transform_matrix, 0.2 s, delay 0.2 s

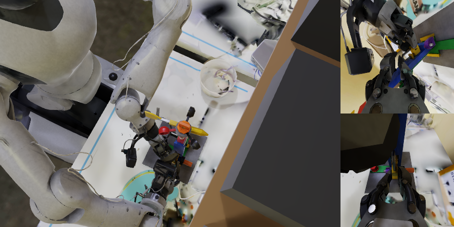R 454 -114 92, -2 93 -37, 100 2 -1, 14. L 442 -113 166, 73 -29 -62, -42 52 -74, 2. Camera 508 -254 1199, -13 26 -96, 90 44 0
right matrix: 0.001 1.000 -0.021 0.454 0.372 0.019 0.928 -0.114 0.928 -0.009 -0.372 0.092; gripper: 0.014
left matrix: -0.533 -0.423 0.733 0.442 -0.806 0.517 -0.288 -0.113 -0.257 -0.744 -0.617 0.166; gripper: 0.002

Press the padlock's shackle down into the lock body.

right matrix: 0.002 1.000 -0.023 0.454 0.373 0.020 0.928 -0.114 0.928 -0.010 -0.373 0.092; gripper: 0.000
left matrix: -0.533 -0.422 0.734 0.451 -0.805 0.520 -0.285 -0.112 -0.261 -0.742 -0.617 0.163; gripper: 0.001
